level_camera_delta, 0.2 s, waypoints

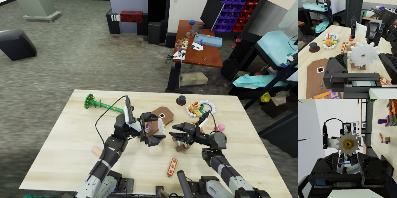R 136 605 283, -96 -8 28, -9 100 -4, 54. L 72 596 299, 97 11 23, 24 -4 -97, 90. Camera 865, 2 78 63, 100 -2 0

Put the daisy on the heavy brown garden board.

R496504509497500501499 L500491497504501498460
